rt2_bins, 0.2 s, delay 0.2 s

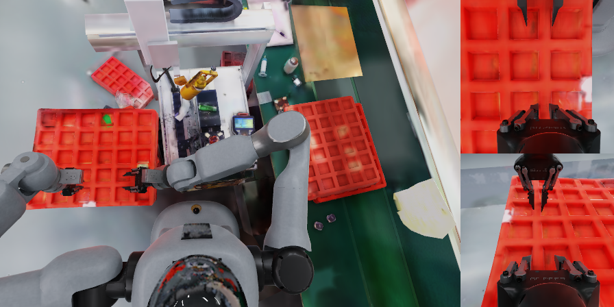R 244 268 171, 0 77 -64, 100 0 0, 40. L 237 411 170, -1 0 -100, -100 -1 1, 18. Camera 156 4 1161, 19 -14 -97, -2 -99 13

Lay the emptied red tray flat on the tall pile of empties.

0 128 125 133 128 128 128 149 127 128 128 128 129 128 255
